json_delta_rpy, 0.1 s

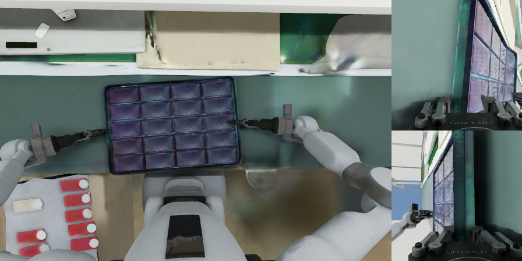R 350 -193 35, 10 96 -26, 1 -26 -97, 25. L 316 327 27, 27 -87 -42, 13 -40 91, 46. Camera 291 0 950, 3 -5 -100, -1 -100 5

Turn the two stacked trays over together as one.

{"right": {"grip": 0.00}, "left": {"position": {"x": 0.6, "y": -0.9, "z": -0.2}, "grip": 0.46}}
